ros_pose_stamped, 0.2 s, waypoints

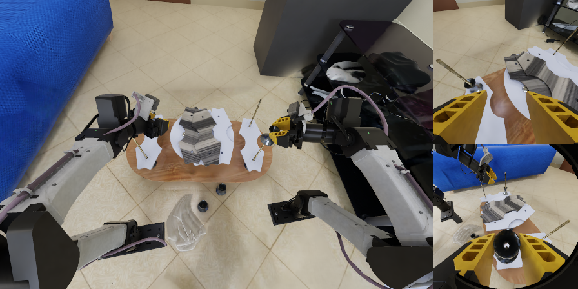R 234 -198 414, 47 78 -42, 86 -52 0, 35. L 377 188 346, 65 -53 -55, -61 -79 5, 58. Camera -31 75 835, 48 -15 -86, -17 -98 8
right_pose: {position: {x: 0.2343, y: -0.1983, z: 0.4140}, orientation: {x: -0.733, y: -0.414, z: -0.469, w: 0.266}}
right_gripper: {position: 0.0353}
left_pose: {position: {x: 0.3768, y: 0.1878, z: 0.3464}, orientation: {x: 0.836, y: -0.272, z: 0.445, w: 0.172}}
left_gripper: {position: 0.0579}

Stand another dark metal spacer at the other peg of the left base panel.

right_pose: {position: {x: 0.2342, y: -0.1983, z: 0.4140}, orientation: {x: -0.733, y: -0.414, z: -0.469, w: 0.266}}
right_gripper: {position: 0.0000}
left_pose: {position: {x: 0.3523, y: 0.1696, z: 0.3515}, orientation: {x: 0.847, y: -0.247, z: 0.450, w: 0.138}}
left_gripper: {position: 0.0582}
